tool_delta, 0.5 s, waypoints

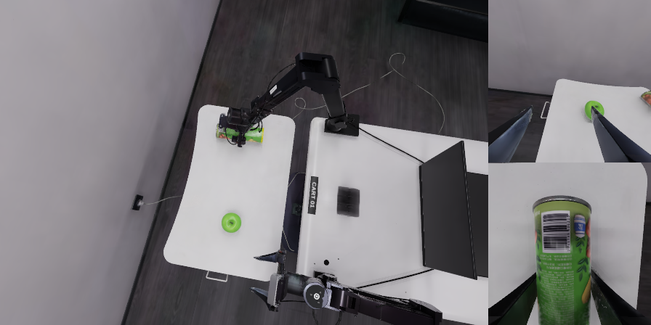R -42 946 400, -37 93 6, 13 -1 99, 65. L 31 765 -144, -95 24 18, 16 -12 98, 88. Camera 978, -1 96 27, 100 1 0

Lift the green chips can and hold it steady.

R503501489501500500490 L500510502497493497500
